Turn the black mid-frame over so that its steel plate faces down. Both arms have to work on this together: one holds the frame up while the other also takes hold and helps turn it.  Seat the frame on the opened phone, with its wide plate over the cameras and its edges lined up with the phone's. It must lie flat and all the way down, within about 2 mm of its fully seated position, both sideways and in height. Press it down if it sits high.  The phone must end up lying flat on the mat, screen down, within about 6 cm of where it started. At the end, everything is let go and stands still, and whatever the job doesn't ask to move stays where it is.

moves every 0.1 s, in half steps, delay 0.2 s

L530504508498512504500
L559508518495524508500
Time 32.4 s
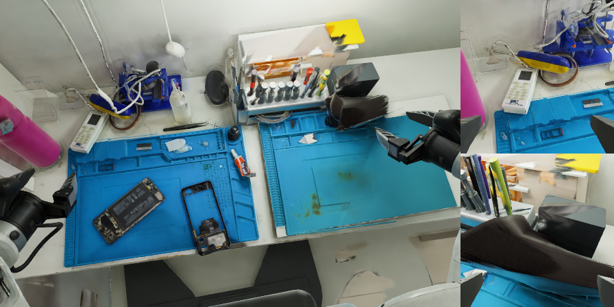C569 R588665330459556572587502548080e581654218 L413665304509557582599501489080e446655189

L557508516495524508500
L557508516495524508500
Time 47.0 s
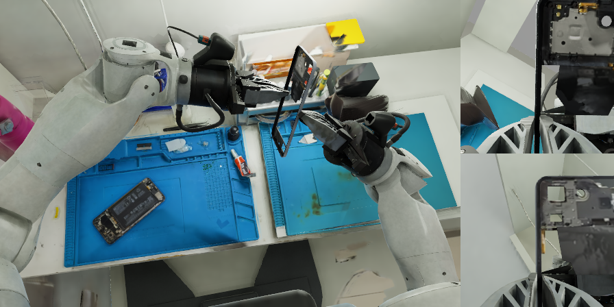C569 R528621312422441522485552584004e588651220 L526631327597524501514448416004e414625266

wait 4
R498500500500500500514
R498500500500500500507
hold
hold
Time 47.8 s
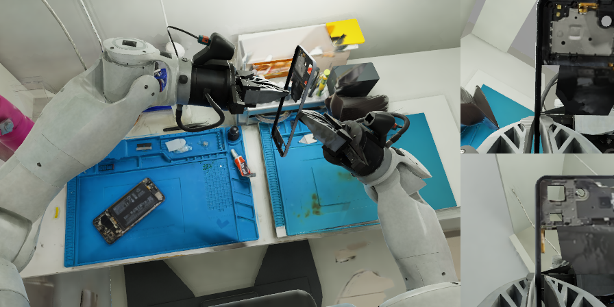C569 R528621312422441522485552584009e587651220 L526631327597524502514448416004e414625266

hold
hold
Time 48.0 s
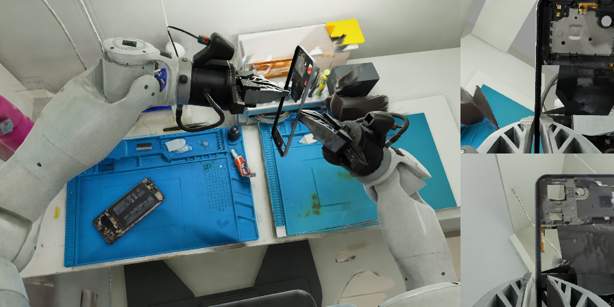C569 R528621312422441522485552584010e587651220 L526631327597524502514448416004e414625266

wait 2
R498498500
R498498500500500500491
R498500500500500500491
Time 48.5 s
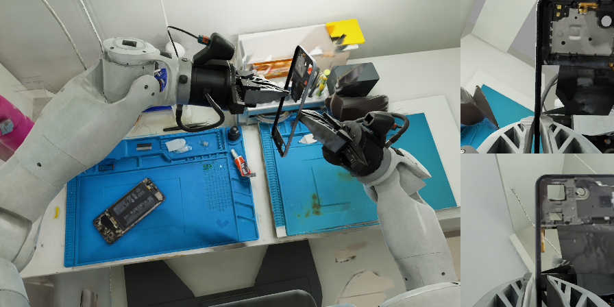C569 R528621312422441522485552584010e587651220 L526631327597524502514448416004e414625266

hold
hold
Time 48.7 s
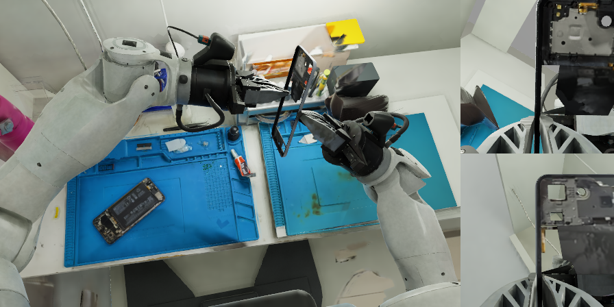C569 R528621312422441522485552584004e587651220 L526631327597524501514448416004e414625266

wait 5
R488500497499500484498 L494500498501500484497
R478498497500500468498 L490502495502500468497
R472502494501500460498 L486506493499502462497
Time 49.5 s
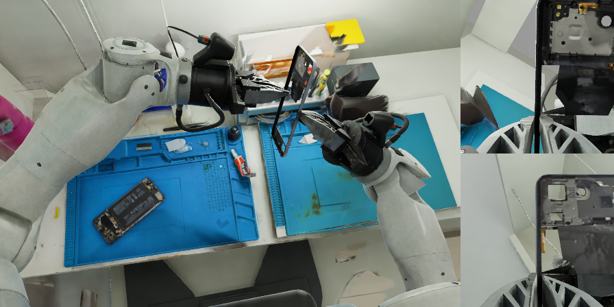C569 R527620312421443522486552584004e588651220 L526631327598522502513449415004e414625265

R472502492501498460498 L487506491499502462497
R474502492501500460498 L487506491499500462497
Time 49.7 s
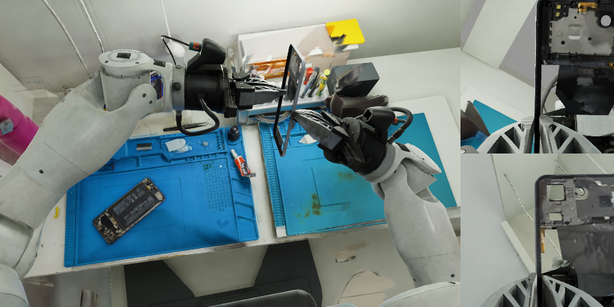C569 R525620311415453522492553584004e591649219 L525630327600509502506448415003e414628263

R476502492501500460498 L488506493499500462497
R474502494501500460498 L488506493499500462497
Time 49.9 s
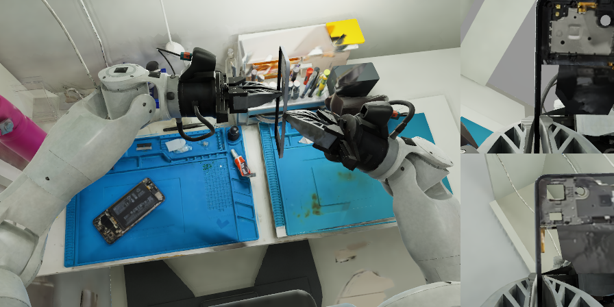C569 R522620311409465522499554584004e595646220 L523630326600495501499448414003e415632260

R474502494501500460498 L488504493498500464497
R474502494503500460498 L488502493498500464497
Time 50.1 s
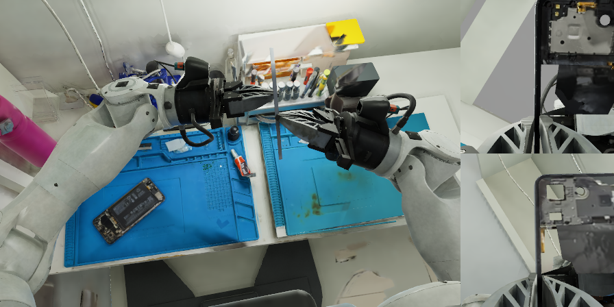C569 R520620310406475522505554584004e597644220 L522630326599485501493449414003e416635259

R474502494503500460498 L488502493499500462497e549542483
R486500497502500476498 L494502498497500478515e537530488
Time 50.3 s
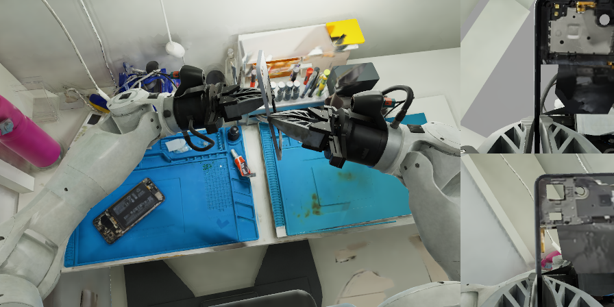C569 R516620309403492522515552584004e601641222 L520630325595469501485451414003e420639257

R498498500503500492498 L500502500499500492515
L498502500500500500511
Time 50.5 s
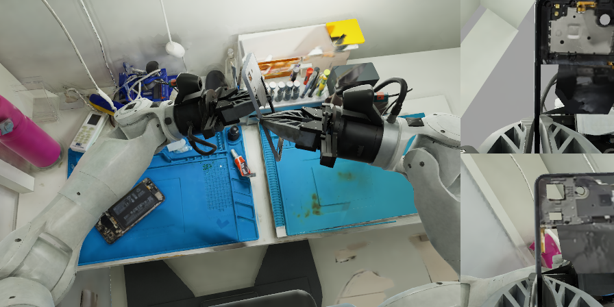C569 R514621309403503522521550584004e603639224 L519630325591458501479453414005e423642256

L498504500
hold
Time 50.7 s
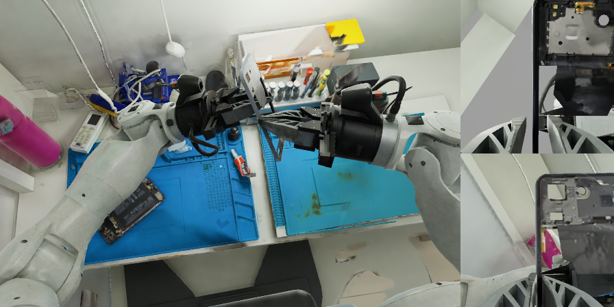C569 R514621309403505522522549584004e604639225 L519630324590456501478453414015e425643255

hold
hold
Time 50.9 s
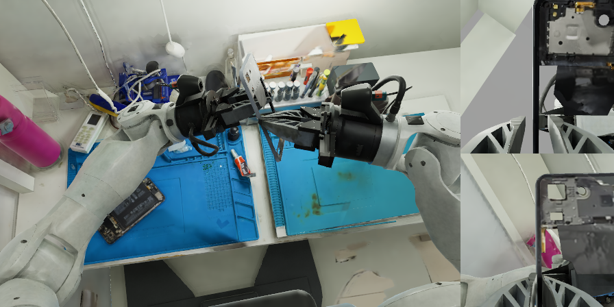C569 R514621309403505522522549584003e604638225 L519630324590456501478453414017e425643255

L488508501
L478512501
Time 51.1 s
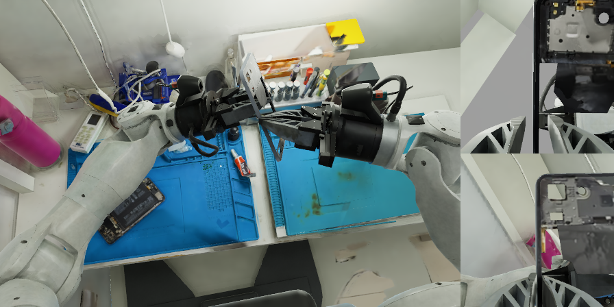C569 R514621309403505522522549584003e604638225 L519630324590456501478453414017e425643255

L472516502
Re516482501 L472514502
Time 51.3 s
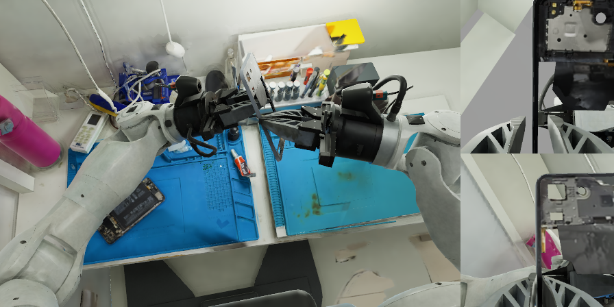C569 R514621309403505522522549584003e604638225 L518631324590456501478453414017e424643255

Re518480501 L482510501
R500506498 L482498503502492494500
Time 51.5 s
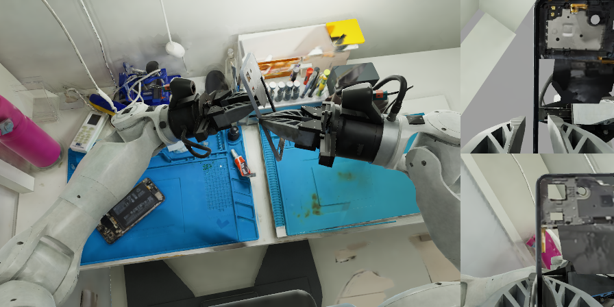C569 R514620309403505522522549585003e604638225 L515632324590456501478453414017e423643254

L478486504505486490500
L476484504505484488500
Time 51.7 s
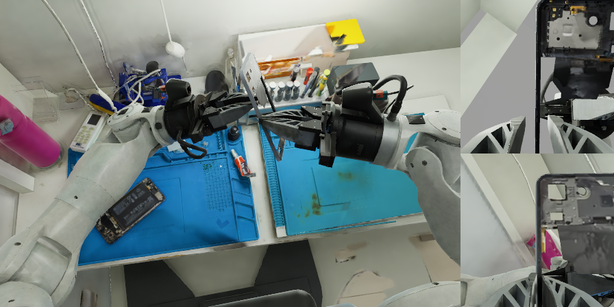C569 R514621309403505522522549585003e606636225 L513633324590456502479454414017e422643253

L480484503505486490500
Re514484503 L480486503503486490500
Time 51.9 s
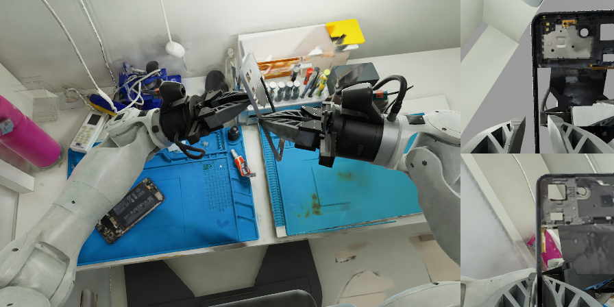C569 R514621309403505522522549585003e606636225 L511631325588453506482456412017e422644251

Re514484503 L474482502505484488500
L474484500505484488500
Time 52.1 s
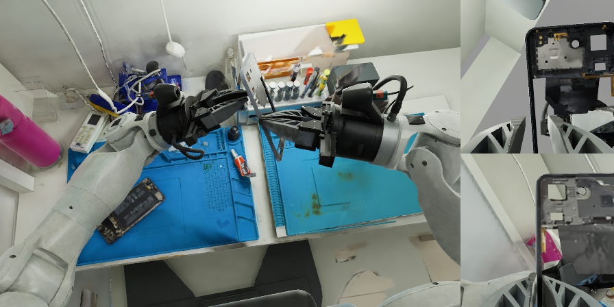C569 R514620309403505522522549585003e606636225 L509630325586450509485458411017e421645249

L478486503505486490500
L478486503505484490500
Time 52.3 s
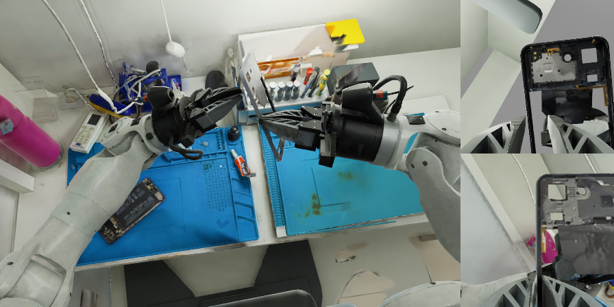C569 R514621309403505522522549585003e607635225 L506628326583446513489460409017e420646247

L474484502505482490500
L474486500505484490500
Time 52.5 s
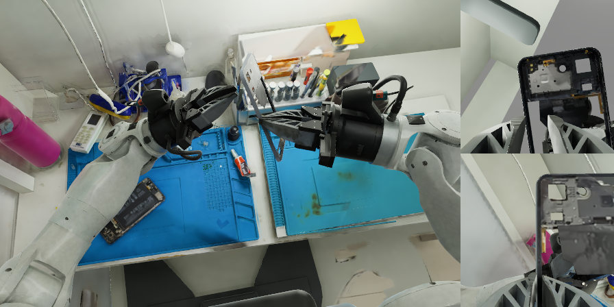C569 R514621309403505522522549585003e607634225 L505627326581444516491462408017e420647245

L476486500503486490500
L476486500503484490500
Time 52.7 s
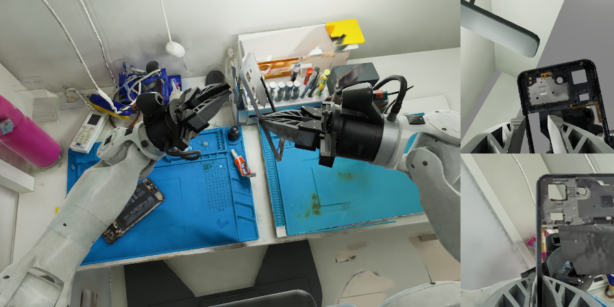C569 R514621309403505522522549585003e607634225 L501625326577440521497464407017e420648242

R498500500 L474486500505482490500
L472488500505484490500
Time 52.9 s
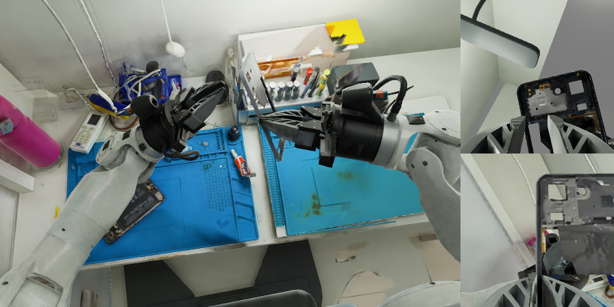C569 R514621309403505522522549585003e607634225 L499624327574437524501465406017e419649240

R498502500e508492505 L474488500505484492500
R496506500498496500498e507490509 L474488500503484492500e510514473
